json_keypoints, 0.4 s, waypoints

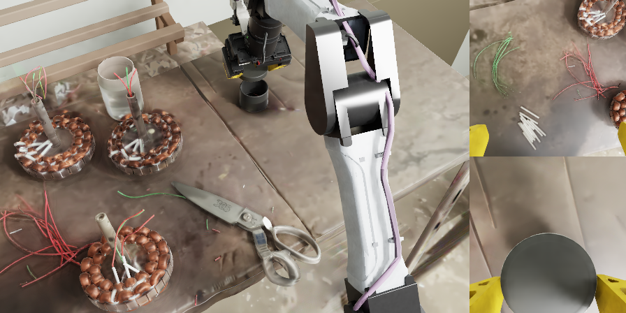R 532 -269 83, 34 -1 -94, -3 -100 0, 64. L 276 291 307, 48 -2 -88, -2 -100 1, 94. Camera -125 2 702, 58 -21 -78, -33 -94 1
{"right": {"points": [491.4, -267.0, 195.8, 533.3, -226.5, 82.8, 530.5, -310.7, 82.9]}, "left": {"points": [219.4, 292.9, 412.7, 275.4, 233.7, 307.6, 277.6, 348.1, 306.6]}}

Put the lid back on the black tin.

{"right": {"points": [492.2, -266.9, 191.6, 532.9, -228.4, 78.2, 530.1, -308.7, 78.4]}, "left": {"points": [219.3, 292.9, 412.7, 275.4, 233.7, 307.6, 277.5, 348.1, 306.6]}}
